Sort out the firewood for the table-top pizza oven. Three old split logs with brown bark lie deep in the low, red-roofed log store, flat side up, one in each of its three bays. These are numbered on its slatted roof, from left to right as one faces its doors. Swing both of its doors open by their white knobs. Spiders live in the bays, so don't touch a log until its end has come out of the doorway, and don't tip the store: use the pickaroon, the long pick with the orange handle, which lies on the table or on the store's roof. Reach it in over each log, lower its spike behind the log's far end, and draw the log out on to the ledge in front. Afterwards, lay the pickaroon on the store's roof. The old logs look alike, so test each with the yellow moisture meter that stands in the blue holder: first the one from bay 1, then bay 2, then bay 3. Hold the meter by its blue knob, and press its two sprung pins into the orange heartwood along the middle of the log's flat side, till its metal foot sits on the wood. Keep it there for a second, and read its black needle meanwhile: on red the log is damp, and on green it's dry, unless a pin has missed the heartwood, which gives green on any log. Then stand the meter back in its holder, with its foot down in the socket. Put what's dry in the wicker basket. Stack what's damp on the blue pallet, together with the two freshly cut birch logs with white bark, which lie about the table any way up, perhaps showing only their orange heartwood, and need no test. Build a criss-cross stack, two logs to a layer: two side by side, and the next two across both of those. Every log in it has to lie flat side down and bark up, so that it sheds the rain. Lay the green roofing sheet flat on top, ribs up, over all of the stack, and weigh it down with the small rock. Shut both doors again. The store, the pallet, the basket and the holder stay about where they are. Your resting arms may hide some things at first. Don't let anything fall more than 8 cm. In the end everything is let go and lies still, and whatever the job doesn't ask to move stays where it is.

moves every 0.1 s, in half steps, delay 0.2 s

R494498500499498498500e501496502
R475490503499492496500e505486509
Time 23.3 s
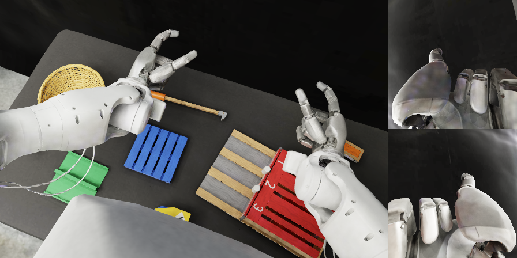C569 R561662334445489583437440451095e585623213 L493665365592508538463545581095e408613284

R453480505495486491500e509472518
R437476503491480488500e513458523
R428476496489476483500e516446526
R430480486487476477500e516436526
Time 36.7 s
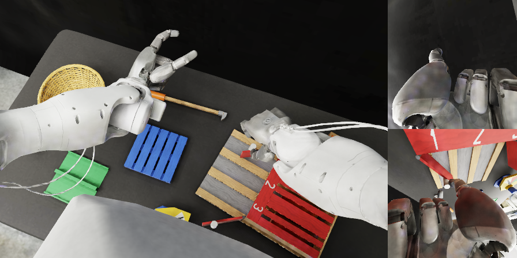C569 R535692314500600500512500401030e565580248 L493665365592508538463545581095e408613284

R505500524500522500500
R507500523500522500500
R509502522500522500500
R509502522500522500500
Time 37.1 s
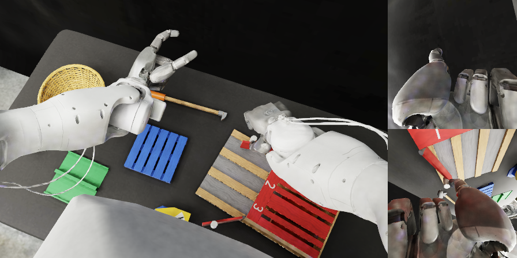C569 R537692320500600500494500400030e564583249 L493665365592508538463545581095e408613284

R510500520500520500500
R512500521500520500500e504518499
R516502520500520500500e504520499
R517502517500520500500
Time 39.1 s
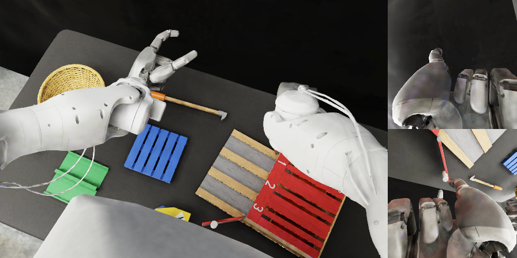C569 R552684333500600500439500421030e562585250 L493665365592508538463545581095e408613284

R502494499
hold
hold
hold
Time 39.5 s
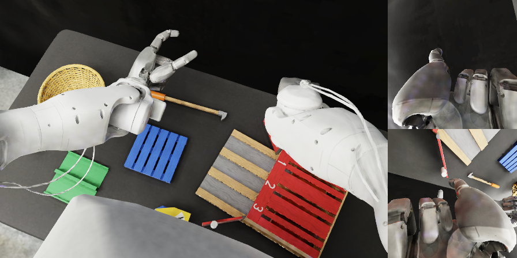C569 R551681333500600500439500421030e562581250 L493665365592508538463545581095e408613284

hold
L504502499501502502500e500500500
L512506491503508507500e503496503
L521512483505518513500e507492506
L529518476508526521500e507490508
L531528469509532529500e510488509
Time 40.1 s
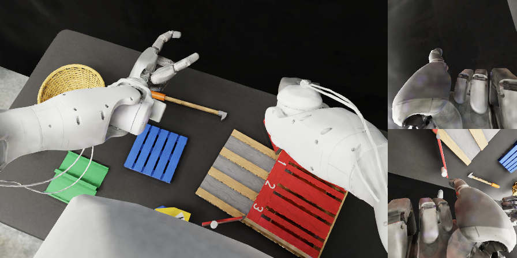C569 R551681333500600500439500421030e562581250 L495666363594513531466541585095e409612284

L529538463512538536500e512484510
L521546460514540542500e513482512
L510556460512542549500e516478513
L493566466514542554500e516476513
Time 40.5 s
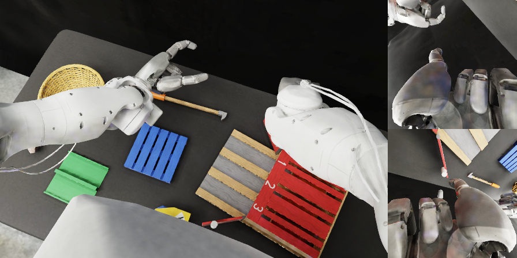C569 R551681333500600500439500421030e562581250 L501675355593537507482526595095e411609286

L473568474516542558500e518476513
L455568483517538562500e515476511
L439562498520534563500e515476511
L427554511520532563500e514476510
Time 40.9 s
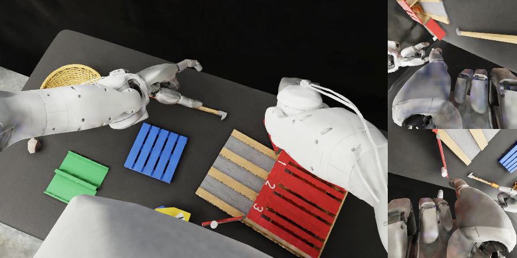C569 R551681333500600500439500421030e562581250 L497688349571570489502513599095e414605289

L419542523521528560500e514478510
L417530530520522557500e512478508
L423516534519518549500e511480506
L436506533517514539500e508484505
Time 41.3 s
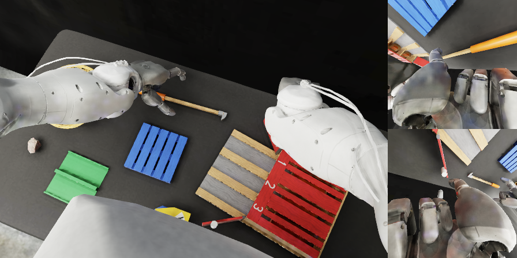C569 R551681333500600500439500421030e562581250 L480699352528595490521504598095e417600291

L451502529513510529500e506490504
L472500517507506519500e505494502
L490498506503502507500e503496501
hold
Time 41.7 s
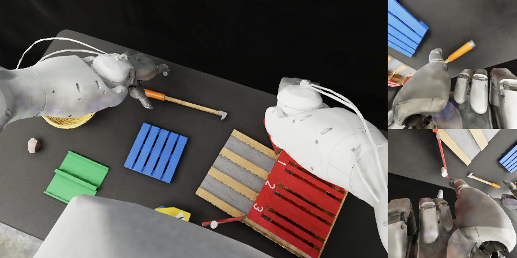C569 R551681333500600500439500421030e562581250 L467701358500600500530500595095e418597292

hold
hold
hold
L500500500500500500460
L500500500500500500460
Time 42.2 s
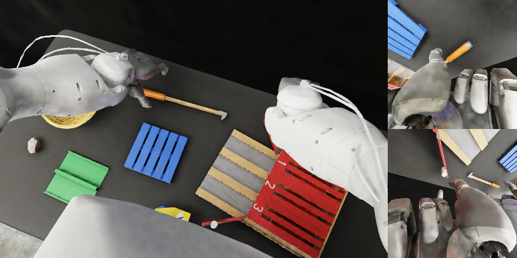C569 R551681333500600500439500421030e562581250 L467701359500600500531500595095e419596292

L500500500500500500460
L500500500500500500474
L500500500500500500492
hold
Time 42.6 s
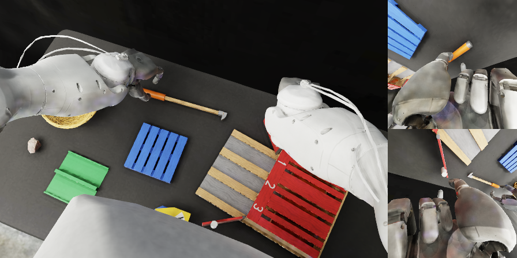C569 R551681333500600500439500421030e562581250 L467701359500600500531500595031e419596292

hold
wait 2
L498510501
L496520501
L499522496
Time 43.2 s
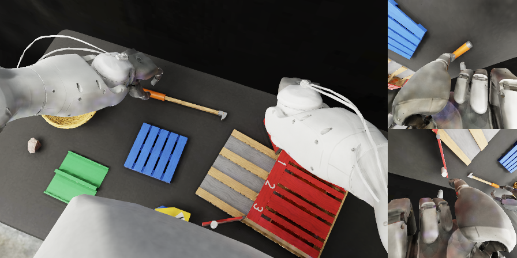C569 R551681333500600500439500421030e562581250 L467701359500600500530500595025e419597292

L501518497
L502518499
L503518497
L503514497
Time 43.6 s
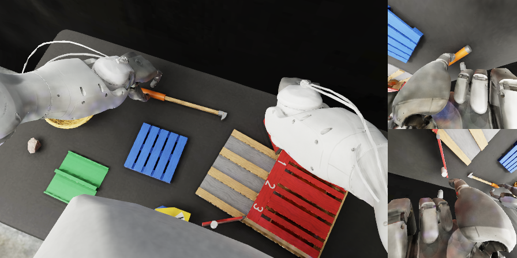C569 R551681333500600500439500421030e562581250 L466706359500600500530500595025e420600291

L503512497
L501506497
hold
L502502499499502498474
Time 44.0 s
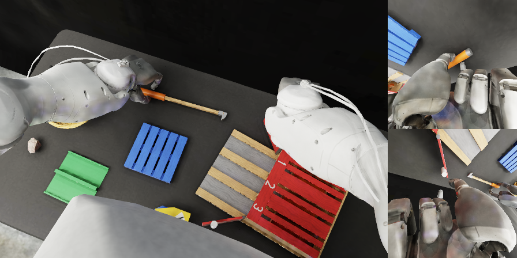C569 R551681333500600500439500421030e562581250 L466708359500600500530500595025e422603291

L502504499499502498474
L502504499500500500488
L501502497500500500488
L501488497498500501488
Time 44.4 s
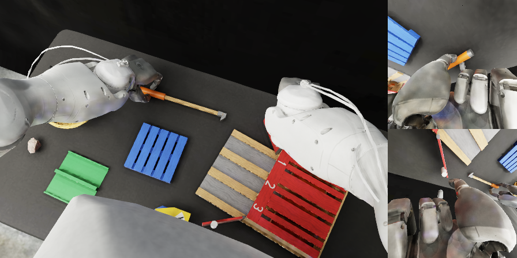C569 R551681333500600500439500421030e562581250 L466708359500600501531499595015e422602291

L499476498
L497462503
L496458501
L499466503
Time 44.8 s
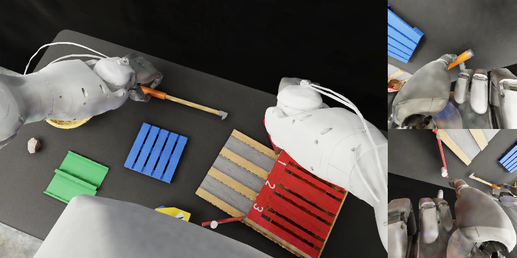C569 R551681333500600500439500421030e562581250 L467704358500600499531501595015e420599291

L499478503
L498490501
L497498503
hold
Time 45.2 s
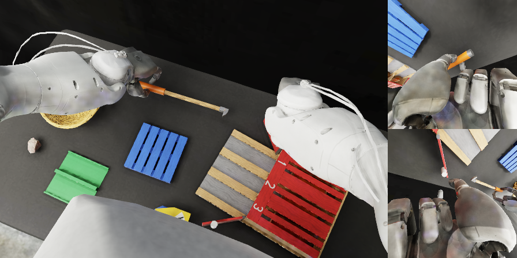C569 R551681333500600500439500421030e562581250 L467699358500600500531500595015e417595292

hold
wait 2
R483488496497500508509 L511482485502504499490
R465474492493502515509 L522464472504506499490
R444458489490502523505 L529440463508508499490
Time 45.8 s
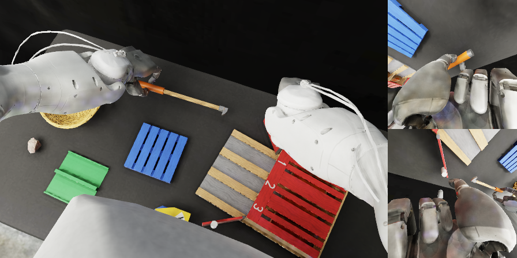C569 R550680332498600499439498421033e563580249 L468697357500600500532500595015e416592292

R432448485485500529500 L537428452508510499490
R430444484486500531500e496458495 L540422453508510499490
R429444482488500530500e492458497 L538424449508512499490
R428444485488500530500 L540424448508512499490
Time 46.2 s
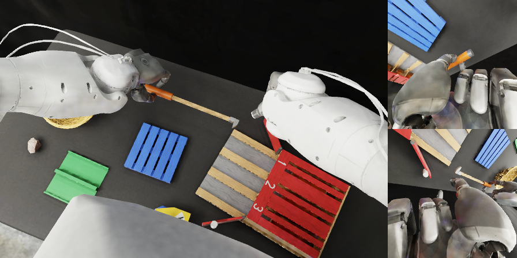C569 R536670329477597489440477423037e564575248 L475684347501600505539495592015e411581292

R428446485486500531500 L540424448508510499490
R430446484486500531500 L540422448508510499490
R429446482486500531500 L540424448508512499490
R434450485487500527500e487478501 L538430453508510499490
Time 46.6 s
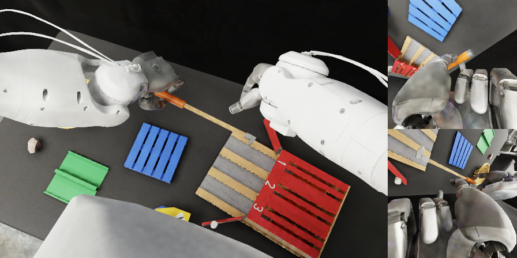C569 R522659326458589481447459426037e564570247 L483670336502600510546491588015e407572290

R439454487488500526500e484476502 L534436459508508499490
R456466491492500518500 L525454469506506500490
R472480494495500510500 L516470481504504499490
R486490497 L508486493
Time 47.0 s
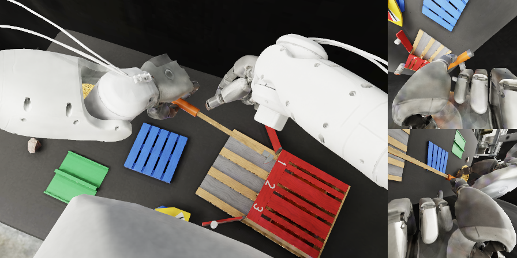C569 R508649322440575473457441431037e562566247 L491655325503599515553485584015e406564288

R495496498 L502496499e506490500
hold
hold
hold
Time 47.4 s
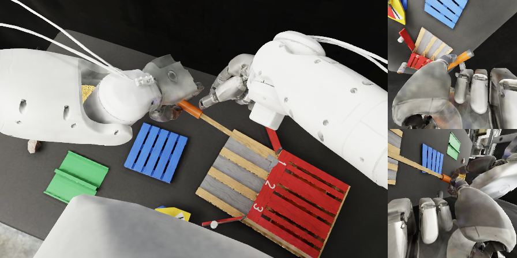C569 R506647322439574472459440432037e562566247 L492653324504599516554485583015e406562287

hold
R495506498
R492512495498500501500
R492512495
R495508498
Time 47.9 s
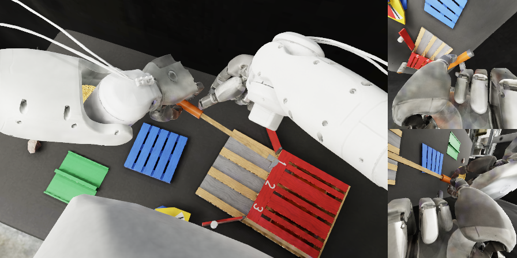C569 R505648321438574472459439432037e562566247 L492653324504599516554485583015e406562287

R494508496e486492503
R492508495498500501500e484490504
R490506497
R494508496
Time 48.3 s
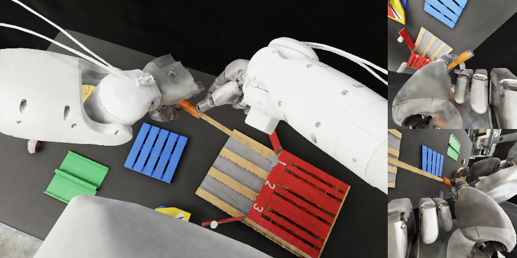C569 R504650320438573471459439433037e561566247 L492653324504599516554484583015e406562287

R495506498
R495506498
R495506498
R495506498
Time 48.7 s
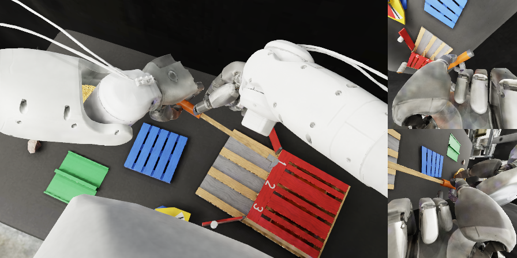C569 R503651320438573471459438433037e560566248 L492653324504599516554484583015e406562287

R495506498
R494508496
R494506496
R495506498
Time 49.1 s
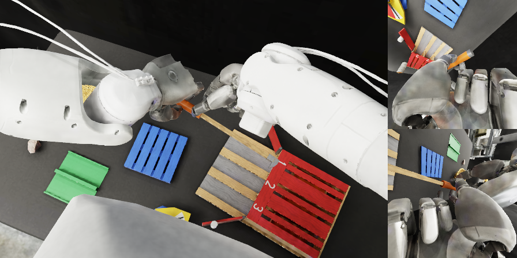C569 R502652319438573471459438433037e559566248 L492653324504599516554484583015e406562287

R495506498
R495506498
R493506498
R495506498
